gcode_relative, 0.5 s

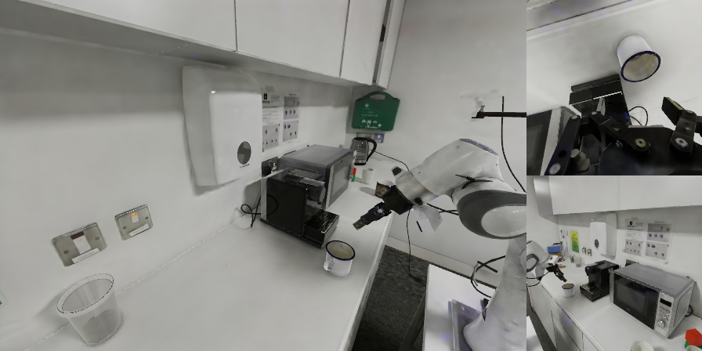R 396 94 175, 58 6 -82, 15 97 17, 88. Camera 293 702 546, 60 -71 -36, -77 -64 0

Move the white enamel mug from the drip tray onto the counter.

G91 G1 X0.3 Y0.4 Z-0.1 A0.0 B0.0 C0.0 S87.4
